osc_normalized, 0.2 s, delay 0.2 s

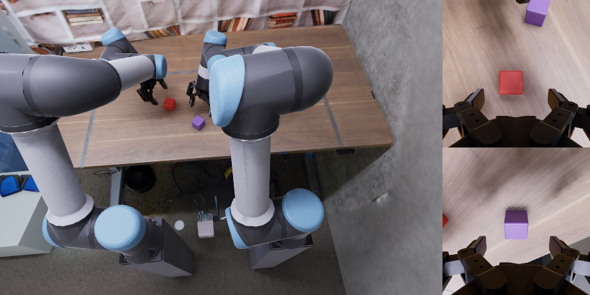R 468 19 88, -32 27 -91, -65 -76 0, 85. L 566 183 83, -18 -38 -91, -92 40 1, 85. Camera -177 -26 946, 48 -2 -88, -9 -100 -2

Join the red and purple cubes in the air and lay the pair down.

[0.001, -0.001, -0.002, 0.000, 0.000, 0.000, -1.00, 0.000, 0.000, 0.000, 0.000, 0.000, 0.000, -1.00]
